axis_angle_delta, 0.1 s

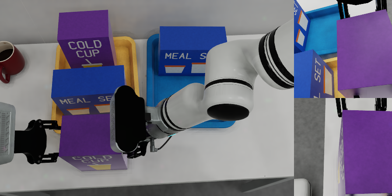R 272 53 189, 10 42 -90, 99 -4 9, 50. L 278 210 189, 21 -55 -81, -96 3 -27, 51. Camera 98 24 772, 42 -3 -91, -7 -100 0

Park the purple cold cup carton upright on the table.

right position: -0.1 -0.4 -0.3; rotation: -0.42 0.71 -0.56 0.5; gripper: 5.0
left position: -0.1 0.4 -0.3; rotation: -0.24 0.62 0.75 0.6; gripper: 5.0
